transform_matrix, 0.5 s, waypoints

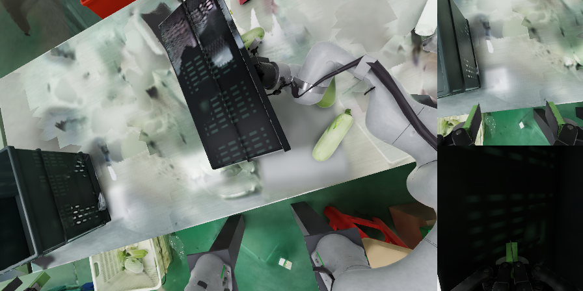R 686 -45 339, 6 77 63, -8 63 -77, 0. L 270 550 467, 47 2 -88, 1 -100 -2, 87. Camera 418 -84 857, 13 20 -97, -24 -94 -22
right matrix: 0.995 -0.076 0.063 0.686 -0.001 0.634 0.773 -0.045 -0.098 -0.770 0.631 0.339; gripper: 0.000
left matrix: 0.883 0.013 0.470 0.270 0.003 -1.000 0.021 0.550 0.470 -0.017 -0.882 0.467; gripper: 0.087

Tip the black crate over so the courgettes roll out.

right matrix: 0.995 -0.055 0.079 0.690 -0.046 0.446 0.894 -0.089 -0.084 -0.894 0.441 0.307
left matrix: 0.882 0.012 0.470 0.270 0.003 -1.000 0.019 0.550 0.471 -0.015 -0.882 0.467
